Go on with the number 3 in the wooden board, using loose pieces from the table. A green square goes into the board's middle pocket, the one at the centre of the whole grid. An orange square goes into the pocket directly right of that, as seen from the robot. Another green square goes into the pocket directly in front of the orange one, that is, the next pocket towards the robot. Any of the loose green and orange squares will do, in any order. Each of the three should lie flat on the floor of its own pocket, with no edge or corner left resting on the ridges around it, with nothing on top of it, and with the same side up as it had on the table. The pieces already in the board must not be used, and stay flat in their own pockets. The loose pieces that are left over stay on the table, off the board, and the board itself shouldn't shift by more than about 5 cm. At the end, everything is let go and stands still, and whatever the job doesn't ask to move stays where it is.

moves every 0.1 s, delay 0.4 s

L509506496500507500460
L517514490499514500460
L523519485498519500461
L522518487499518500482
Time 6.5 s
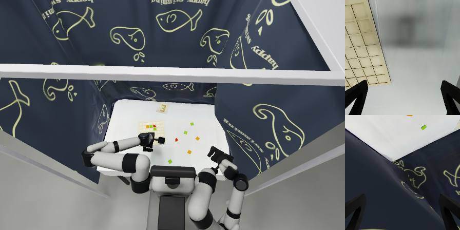C558 R563758349504565576413465534090e557767244 L455804375500600500496500400089e398717326

L519517489499518500500e510499514
L520517488499518500500e512498516
L521515493501518501500
L522516493501518500500
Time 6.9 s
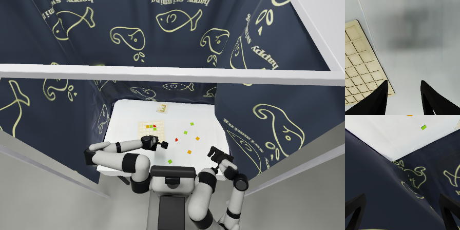C558 R563758349504565576413465534090e557767244 L462809372501600501477501403037e399719328

L521518489499518500500
L519519487499518501500
L520519487499518501500
L521518487499518501500
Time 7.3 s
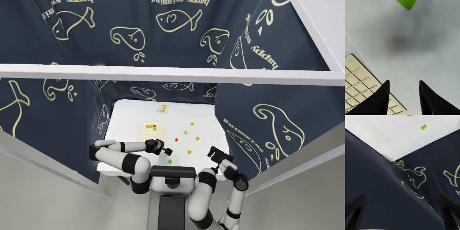C558 R563758349504565576413465534090e557767244 L470815368501600501453501412036e403720333

L520518488499518501500e517507519
L518518487499517501500e516507517
L512512494500511501500
L510509496500509500500
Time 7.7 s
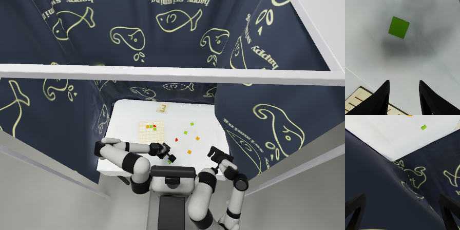C558 R563758349504565576413465534090e557767244 L480822363502600502431502428036e408724340

L507511493499509501500
L506511492499509501500
L505509494499507501500
L503509494499505501500
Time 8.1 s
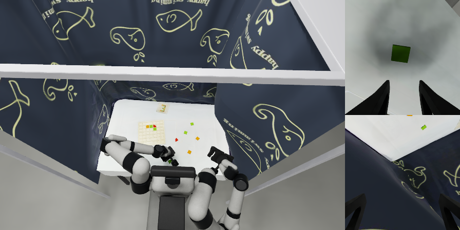C558 R563758349504565576413465534090e557767244 L486826360501600501420502440036e413726345

L501508495499504501500
L498508495
L497509497
L497510497
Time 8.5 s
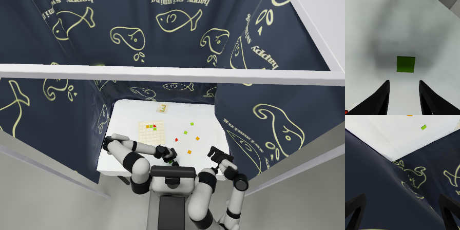C558 R563758349504565576413465534090e557767244 L490828359502600501414502449036e415728347

L497510496
L497509497
L497507498
L498505497
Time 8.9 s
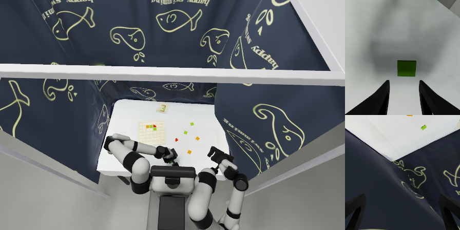C558 R563758349504565576413465534090e557767244 L490830358502600501413502451036e416729347

L498504497
L499504497
L499504498
L499503498
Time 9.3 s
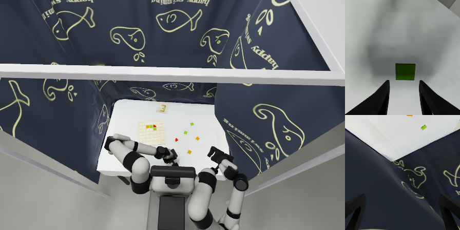C558 R563758349504565576413465534090e557767244 L490831358501600501413501451036e416730348

L499501499
hold
hold
hold
L499503501
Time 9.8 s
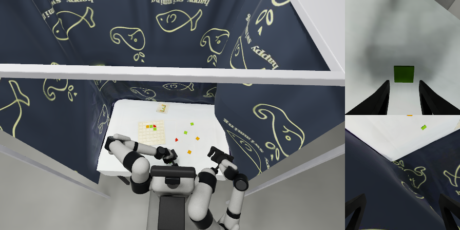C558 R563758349504565576413465534090e557767244 L489832358501600500413501451036e416730348

L499505502
L499506502500500501500
L501503501
L501503501
L500505501
L499505501
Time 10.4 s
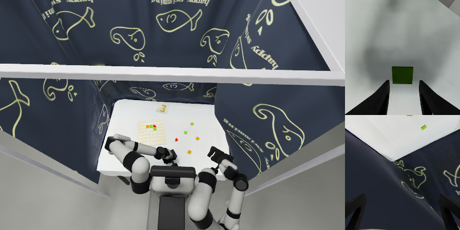C558 R563758349504565576413465534090e557767244 L489834358500600500413500451036e417731348

L501502501
hold
hold
hold
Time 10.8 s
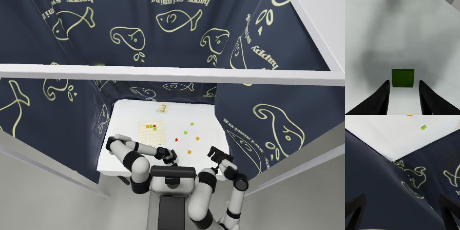C558 R563758349504565576413465534090e557767244 L489835358500600500413500451036e417732348

L501499501501500500482
L501499500501500500482
L500499500500500500490
L500499499500500500495
L500499500500500500495
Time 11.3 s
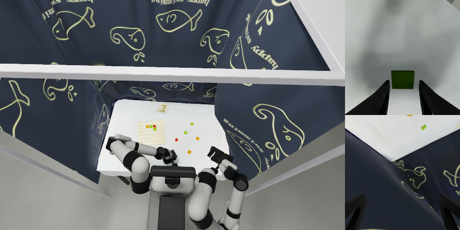C558 R563758349504565576413465534090e557767244 L489835358500600500412500452028e417733348

L500500499500500500495
L499493499500500500505
L500485499
L500487500
L498495501
L497499500
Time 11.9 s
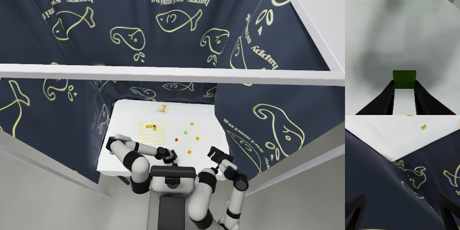C558 R563758349504565576413465534090e557767244 L489835358500600501412500452024e417732348

L498500499
L498500499
hold
hold
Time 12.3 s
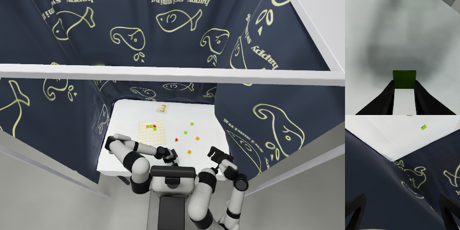C558 R563758349504565576413465534090e557767244 L490832358501600502412502453024e417730348

hold
hold
hold
L493490511501502500500
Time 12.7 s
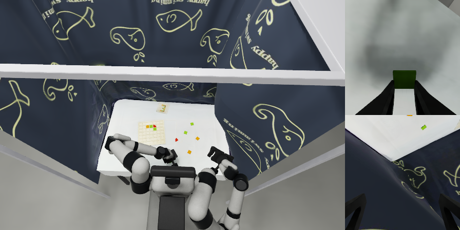C558 R563758349504565576413465534090e557767244 L489832358500600501412501453024e416729348

L486480523503504500500
L480482534506504500500
L479490535506505500500
L479496532505506500500
L477498536506505500500
L479497538507506499500
L479499536506506500500
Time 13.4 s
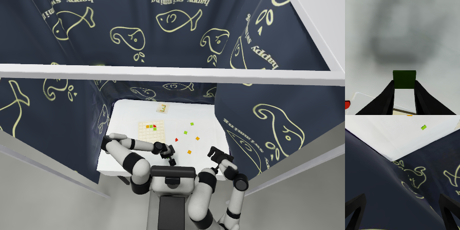C558 R563758349504565576413465534090e557767244 L484826367501600504409502458024e413723345

L479499535506506500500
L479499536507506500500
L478499535506506500500
L479499534506506500500
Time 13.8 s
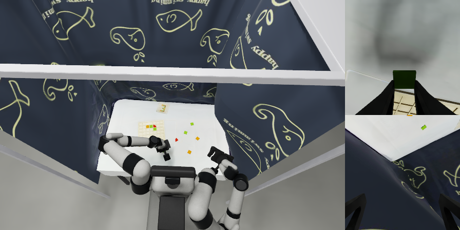C558 R563758349504565576413465534090e557767244 L475826379501599510406505466024e412719344

L479499535506506499500
L481499533505506499500
L480500534506506500500
L483501533506507500500
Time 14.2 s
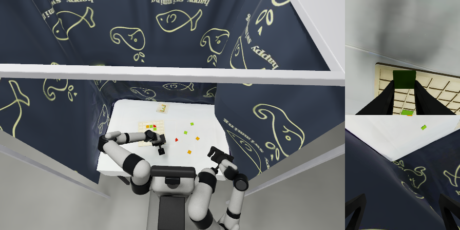C558 R563758349504565576413465534090e557767244 L468826391502599516404507473024e412718344

L484503530504507499500
L491502518503504499500
L493503515503503500500
L494505515502504499500
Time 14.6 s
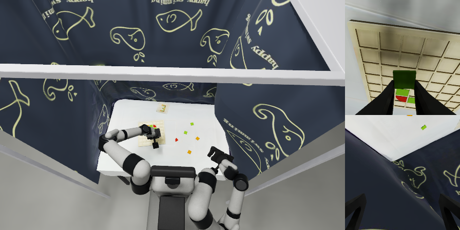C558 R563758349504565576413465534090e557767244 L460825405504597524402508480024e413718344

L492505517502504500500
L493504514502503500500
L497503510502504499500
L498502508502503499500
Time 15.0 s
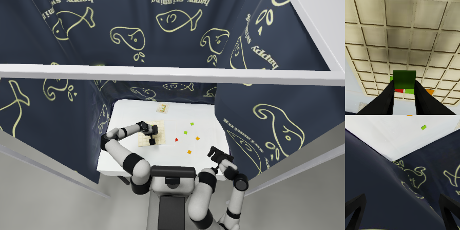C558 R563758349504565576413465534090e557767244 L455827414506596527401510487024e414720346

L499504504
L502506502
L503507501
L502506502
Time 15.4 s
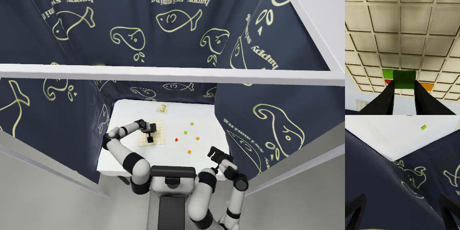C558 R563758349504565576413465534090e557767244 L452827418506595530401510490024e415722348

L501505502
L501505502
L501504503
L501502503
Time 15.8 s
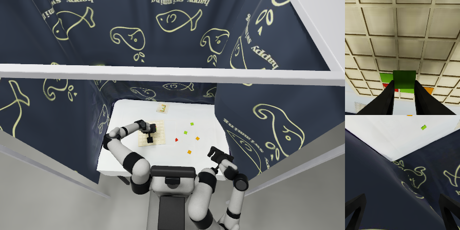C558 R563758349504565576413465534090e557767244 L452830418506595529401510490024e416723348

L502500503
L502499503
L502500503
L502500503
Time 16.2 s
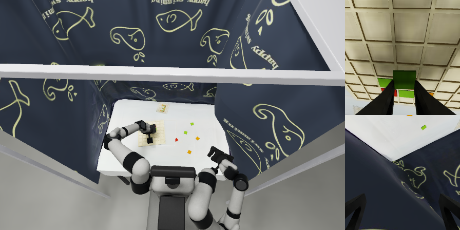C558 R563758349504565576413465534090e557767244 L451831418506596529401510490024e416725349

L501500502
hold
hold
hold
hold
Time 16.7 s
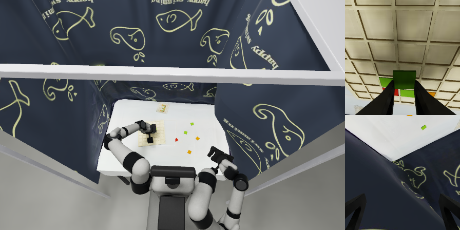C558 R563758349504565576413465534090e557767244 L452831418507595529401510491024e416725349

hold
L500503500
L500507500
L498507498
L497505496
L496502496
L495502496
L493501496
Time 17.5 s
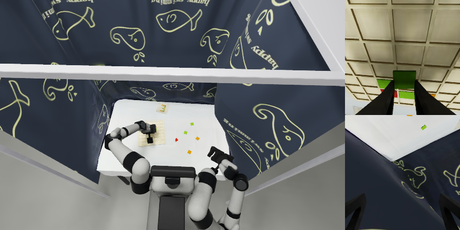C558 R563758349504565576413465534090e557767244 L452833418507595530401510491024e416726349

L496501496
L498500496
L500500494
L499500493
